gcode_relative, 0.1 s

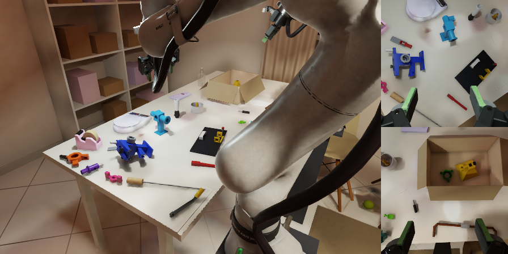R 348 -537 406, 50 -2 -87, -2 -100 1, 86. L 468 278 388, 36 -37 -86, -44 -88 19, 76. Camera -104 936 642, 49 -73 -48, -83 -55 -1

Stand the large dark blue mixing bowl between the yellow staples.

T2 G91 G1 X6.2 Y6.0 Z-11.9 A-1.9 B1.3 C-0.5 S76.4
